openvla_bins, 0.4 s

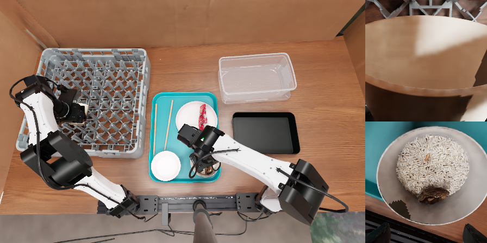R 88 151 792, 6 42 90, 88 -45 15, 53. L -425 -14 844, 2 25 97, 100 2 -3, 65. Camera 914, -3 -32 -95

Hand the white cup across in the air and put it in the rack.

128 128 128 128 129 128 142 128 128 128 128 128 128 67
